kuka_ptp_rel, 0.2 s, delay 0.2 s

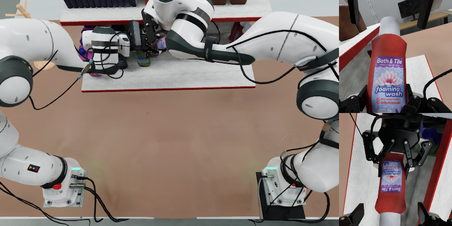R joints 34 27 23 -77 -34 113 -40, 535 9 353, 41 -3 -91, 89 25 39, 89. L joints -16 21 -17 -114 -105 138 154, 565 44 262, 21 -92 -33, -95 -11 -29, 63. Camera -94 15 1044, 36 0 -93, 0 -100 0

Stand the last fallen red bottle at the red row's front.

L: PTP_REL {A1 -0.08, A2 -0.07, A3 0.12, A4 -0.03, A5 -0.01, A6 -0.04, A7 -0.03}
L: GRIP(23.5)
